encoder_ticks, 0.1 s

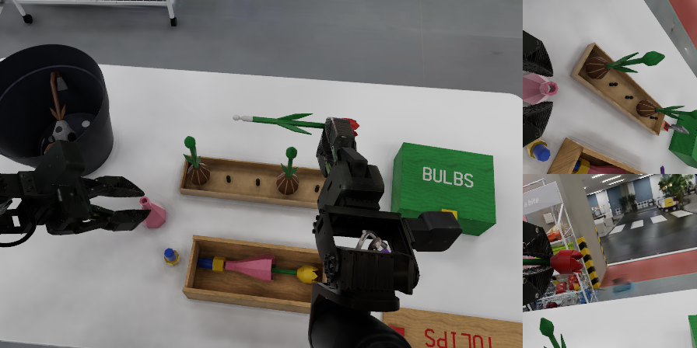R joints -1 -15 34 -130 -99 -38 -44, 516 -90 249, 92 17 -35, -37 19 -91, 8. L joints -8 62 -24 -111 31 32 -35, 433 214 78, 35 -61 -71, -86 -50 0, 32. Camera 151 -25 831, 43 4 -90, 10 -100 0
2031,1873,2438,572,924,1611,1543,8,1957,2751,1771,779,2406,2412,1651,32

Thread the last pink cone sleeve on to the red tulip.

2031,1873,2438,572,924,1611,1543,4,1957,2751,1771,779,2406,2412,1651,27
